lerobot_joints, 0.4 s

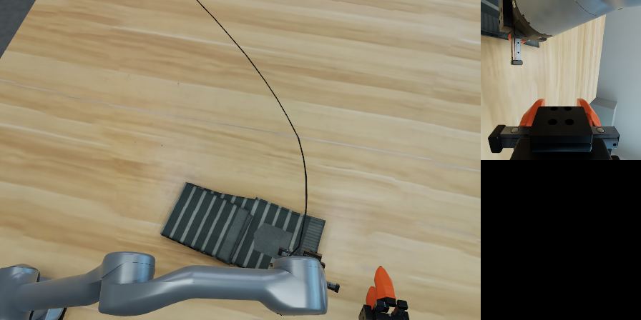R joints 107 93 -49 68 -55 26, 154 -222 184, 85 4 -53, 53 1 85, 45. L joints -78 139 -119 57 20 -69, 191 -122 47, 36 -15 -92, 15 98 -10, 13. Camera 28 -7 918, 38 8 -92, 20 -98 0
{"right_j1.pos": 107.0, "right_j2.pos": 92.6, "right_j3.pos": -48.9, "right_j4.pos": 68.4, "right_j5.pos": -55.3, "right_j6.pos": 26.4, "right_grip.pos": 49, "left_j1.pos": -77.7, "left_j2.pos": 139.3, "left_j3.pos": -119.3, "left_j4.pos": 56.8, "left_j5.pos": 20.0, "left_j6.pos": -68.5, "left_grip.pos": 14}

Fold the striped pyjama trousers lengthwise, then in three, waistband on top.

{"right_j1.pos": 107.0, "right_j2.pos": 92.6, "right_j3.pos": -48.9, "right_j4.pos": 68.4, "right_j5.pos": -55.3, "right_j6.pos": 26.4, "right_grip.pos": 50, "left_j1.pos": -72.8, "left_j2.pos": 115.4, "left_j3.pos": -89.7, "left_j4.pos": 34.8, "left_j5.pos": 12.8, "left_j6.pos": -66.0, "left_grip.pos": 0}
